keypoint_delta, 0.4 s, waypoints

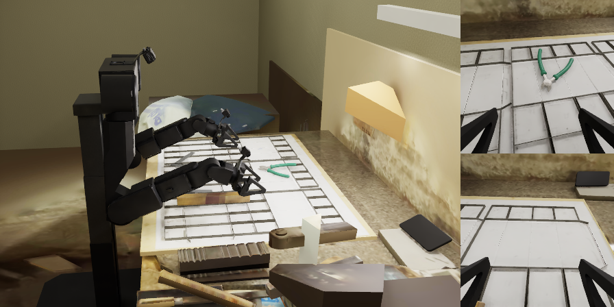R 97 673 1546, 92 37 10, 12 -2 -99, 100. L 22 671 1984, 89 45 -6, -6 -3 -100, 92. Camera 781, 0 34 94, 100 0 0

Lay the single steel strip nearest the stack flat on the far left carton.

R500500500501500496499500504 L493477519435531457499528415
